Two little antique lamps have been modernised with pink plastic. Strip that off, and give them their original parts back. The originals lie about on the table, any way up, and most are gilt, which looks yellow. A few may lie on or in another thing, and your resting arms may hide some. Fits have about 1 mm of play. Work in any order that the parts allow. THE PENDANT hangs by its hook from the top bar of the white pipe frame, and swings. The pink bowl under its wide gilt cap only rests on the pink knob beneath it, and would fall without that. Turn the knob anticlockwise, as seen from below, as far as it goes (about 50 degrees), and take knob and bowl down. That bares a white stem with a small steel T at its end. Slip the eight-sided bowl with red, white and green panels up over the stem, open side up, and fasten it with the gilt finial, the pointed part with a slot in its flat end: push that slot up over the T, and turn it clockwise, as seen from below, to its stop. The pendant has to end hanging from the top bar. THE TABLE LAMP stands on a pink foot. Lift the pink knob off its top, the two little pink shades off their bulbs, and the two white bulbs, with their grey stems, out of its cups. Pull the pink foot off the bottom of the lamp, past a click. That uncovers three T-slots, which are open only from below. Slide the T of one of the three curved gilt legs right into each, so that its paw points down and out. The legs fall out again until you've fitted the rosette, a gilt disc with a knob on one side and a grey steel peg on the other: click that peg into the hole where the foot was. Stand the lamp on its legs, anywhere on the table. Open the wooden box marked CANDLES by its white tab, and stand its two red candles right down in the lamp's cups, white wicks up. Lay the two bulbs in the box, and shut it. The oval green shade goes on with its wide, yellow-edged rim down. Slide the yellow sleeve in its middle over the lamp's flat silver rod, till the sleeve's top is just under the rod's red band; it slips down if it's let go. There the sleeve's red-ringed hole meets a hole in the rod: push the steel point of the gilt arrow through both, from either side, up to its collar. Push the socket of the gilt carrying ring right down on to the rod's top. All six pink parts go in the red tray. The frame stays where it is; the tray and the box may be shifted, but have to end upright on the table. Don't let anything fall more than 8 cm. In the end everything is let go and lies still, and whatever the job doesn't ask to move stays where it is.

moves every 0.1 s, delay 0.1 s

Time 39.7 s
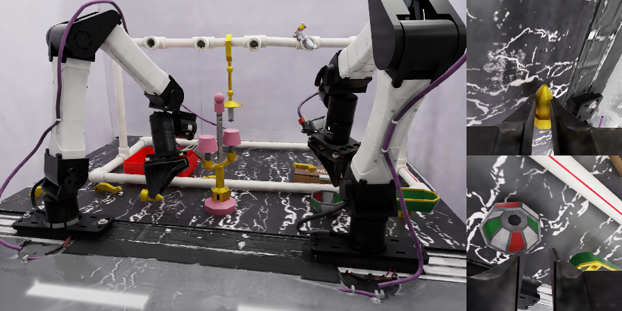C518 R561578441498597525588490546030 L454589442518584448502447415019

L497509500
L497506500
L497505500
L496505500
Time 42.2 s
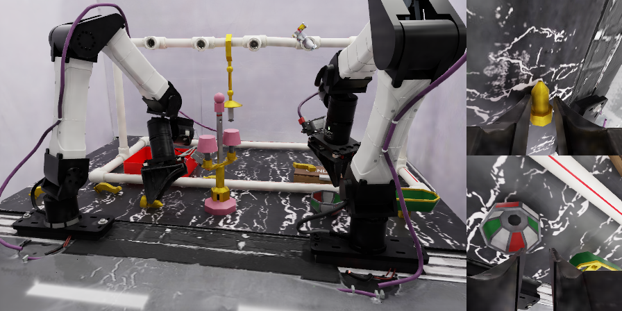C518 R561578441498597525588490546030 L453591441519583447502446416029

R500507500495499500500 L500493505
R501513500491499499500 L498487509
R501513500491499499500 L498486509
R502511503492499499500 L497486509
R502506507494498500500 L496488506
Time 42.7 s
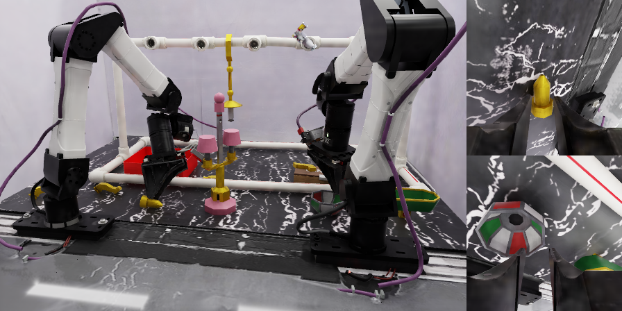C518 R561583439499599514588495546030 L453589443520583447503446416029

R502506509495498500500 L496488506
R501504510496498500500 L497489507
R501502510497498500500 L498492506
R501501511498498500500 L498495504
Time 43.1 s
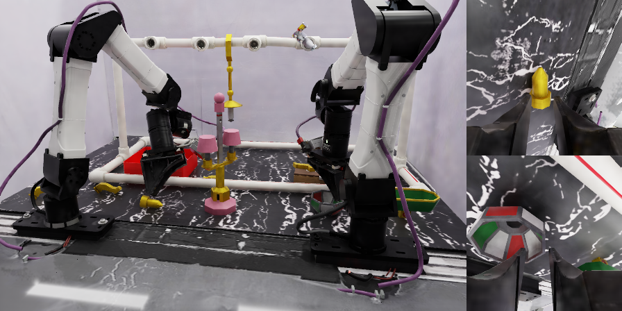C518 R562587438499600505588499547030 L452586444520582446503445417029

R501502511497498500500 L498496504503501500500
R501502510497498500500 L499497504503501500500
R501500509 L499497504503501500500
R500497509 L499498504503501500500
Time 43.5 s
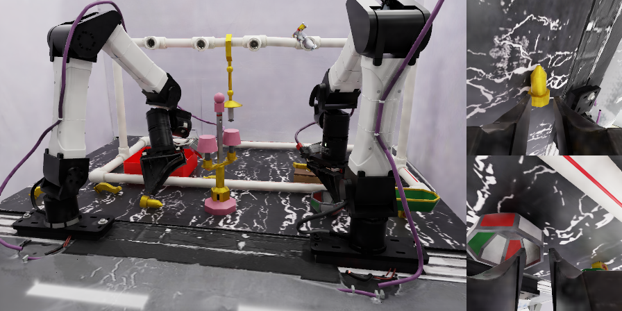C518 R562589439499600499588501548030 L452586444520582446503444417029

R500495509 L499498504503501500500
R500494509 L499498503503500500500
R500494509 L499498503
R500494509 L500499502
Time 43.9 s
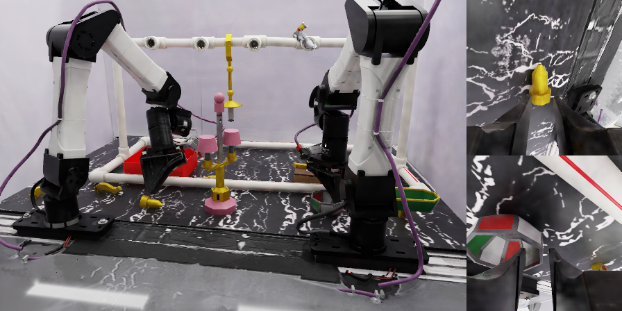C518 R562589439499600498588502548030 L452585445519582447502446416029

R500495507
R500497503
hold
hold
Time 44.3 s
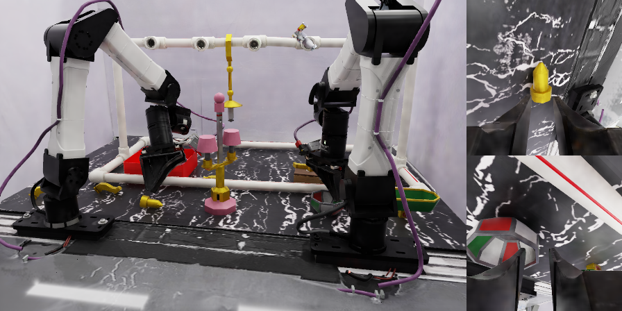C518 R562588441499600501587500549030 L452585445520583448502447415029

R500500500500500500470
R500500500500500500470
R500500500500500500481
hold
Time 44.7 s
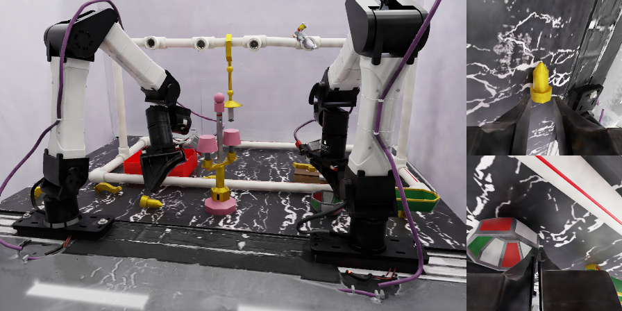C518 R562588441499600501587500549004 L452585445520583448502447415029

hold
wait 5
R500490494497502499497 L504493504502501497540
R501479489495503498497 L507484507504501495540
R500468502503509495497 L507481507510502489540
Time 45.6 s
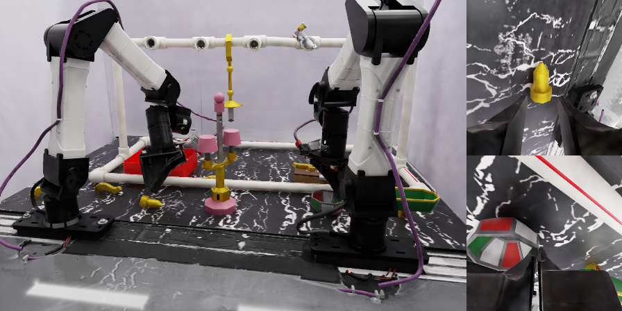C518 R562587441499600500587501549004 L452585446520583449502447415053

R498462516513514492497 L504479504515501484526
R475461523525511491497 L502479501520501480521
R454463526533505491497 L501482500522501477510
R437469528532500494497 L508483506524500475500
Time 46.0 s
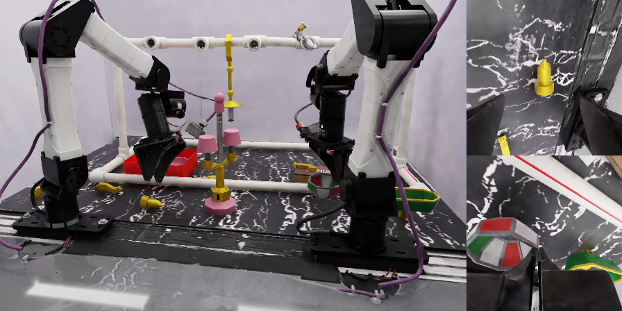C518 R559577446504599512590491543004 L453578448531587463496462408092

R435473533529501498497 L515481512526500472500
R444471547526507502497 L525471522531499469500
R448462561526510505497 L532461529535498466500
R447455567527510508497 L537451534538498463500
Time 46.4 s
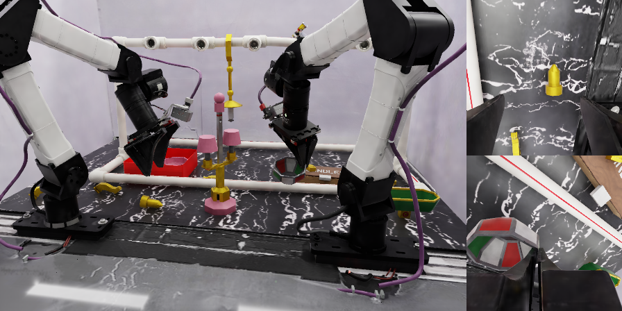C518 R538569453504594535586479547004 L455571451552584487492490401092

R445453566527508509497 L539445535539497461500
R439457551523504510497 L538440533539498460500
R435461540519502511497 L537435532540498459500
R434457528515501515497 L532433530540498460500
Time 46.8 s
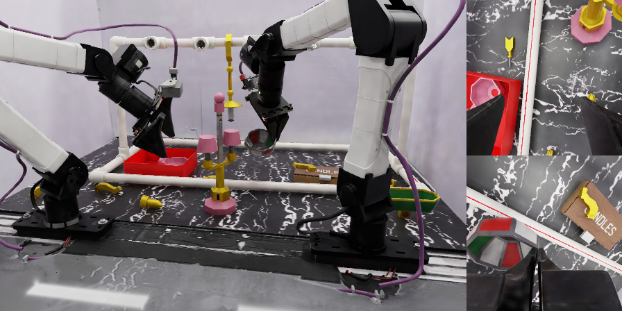C518 R522557470498585553589477540004 L462557459577561519500529404092

R434452521513501519497 L529431527540498461500
R442449515511503522497 L525437522536499465500
R449449508509503522497 L523443517534499468500
R460460502506502519497 L521449514530500472500
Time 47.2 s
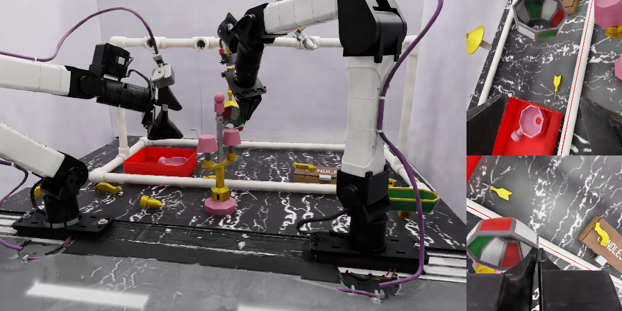C518 R504544477485577562591487539004 L469544466590525535516556419092

R467469499504501515497 L520454512527499475500
R478482499502501511497 L519459511523499479500
R484490499502501507497 L518462509521499482500
R488494500502501505497 L516474506516500486500
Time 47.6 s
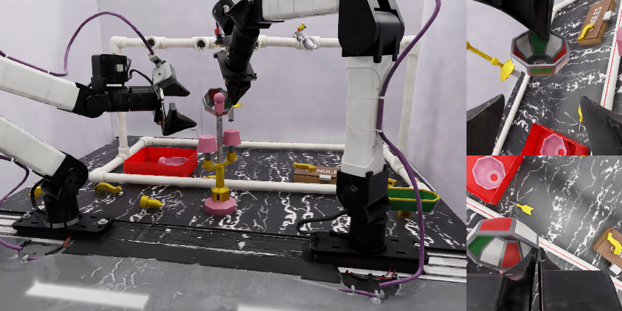C518 R497536477476572565592496538004 L475537469593503536525567430092

R490495500502501504497 L515485504511500490500
R490494501502501504497 L509488501508500492500
R490494501502501504497 L505489500507499494500
R491494502502500504497 L500487499506498494500
